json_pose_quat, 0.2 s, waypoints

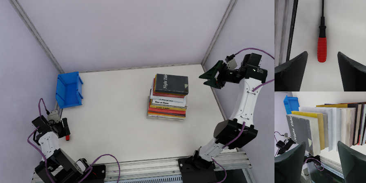R 354 -352 341, 65 53 -54, -15 -61 -78, 56. L 232 460 68, 54 15 -83, 23 -97 -2, 52. Camera -101 14 976, 54 -2 -84, -7 -100 -2
{"right": {"position": [0.354, -0.352, 0.341], "rotation": [0.387, -0.850, 0.219, -0.282], "gripper": 0.056}, "left": {"position": [0.232, 0.460, 0.068], "rotation": [0.044, -0.950, -0.110, -0.289], "gripper": 0.052}}

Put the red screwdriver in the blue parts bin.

{"left": {"position": [0.237, 0.461, 0.065], "rotation": [0.035, -0.950, -0.107, -0.293], "gripper": 0.051}}
